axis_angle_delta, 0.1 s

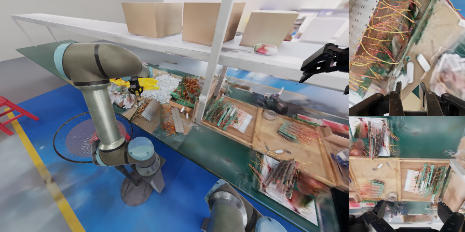R 324 -189 559, 49 0 -87, 0 100 0, 87. L 391 755 102, 0 1 -100, -69 72 1, 32. Camera -121 0 716, 57 38 -73, 55 -83 0

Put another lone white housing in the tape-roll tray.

right position: 0.0 0.0 0.0; rotation: 0.87 -0.02 0.49 0.1; gripper: 8.7
left position: 0.1 0.5 -0.3; rotation: 0.71 -0.16 0.69 0.1; gripper: 3.2
